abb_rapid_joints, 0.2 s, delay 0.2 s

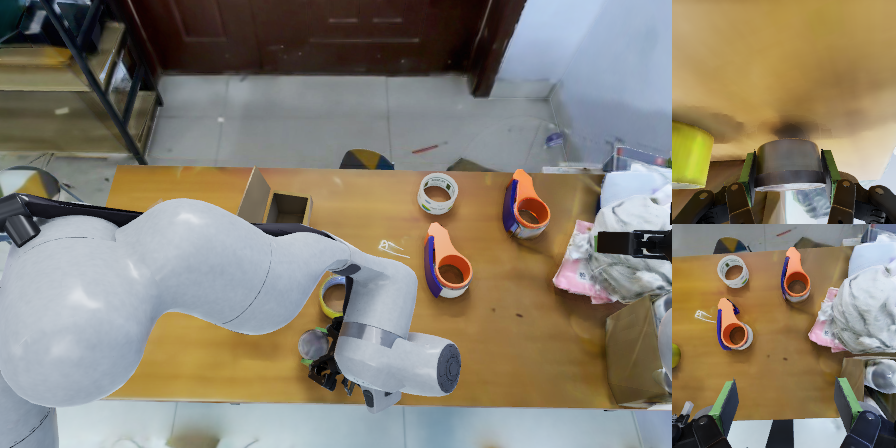R joints -2 -62 -10 -160 -5 125 -4, 349 -410 386, 46 2 -89, -2 -100 -3, 87. L joints -14 37 -50 -126 57 102 9, 282 36 30, 25 59 -77, -92 38 -1, 60. Camera 69 -10 954, 47 1 -88, 2 -100 0
T_ROB_R: MoveAbsJ [-1.5,-62.0,-9.9,-159.6,-5.0,124.7,-4.2], vmax, fine, tool0;
T_ROB_R: g_MoveTo 86.8;
T_ROB_L: MoveAbsJ [-14.4,36.8,-49.8,-126.0,56.8,101.9,9.4], vmax, fine, tool0;
T_ROB_L: g_MoveTo 60.4;

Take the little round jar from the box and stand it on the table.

T_ROB_R: g_MoveTo 87.6;
T_ROB_L: MoveAbsJ [-15.9,39.2,-48.2,-125.1,58.1,102.2,8.9], vmax, fine, tool0;
T_ROB_L: g_MoveTo 20.2;
